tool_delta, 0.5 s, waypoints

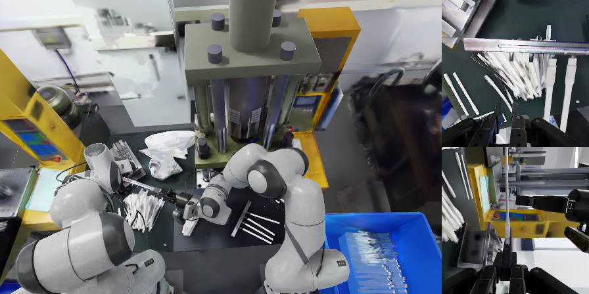R -318 1136 481, -93 2 36, -2 -100 1, 16. L -469 1113 449, -5 99 -9, 95 2 -32, 17. Camera 1327, -2 85 53, 100 2 0

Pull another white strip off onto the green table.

R500500500500500500484 L496547495498497504501
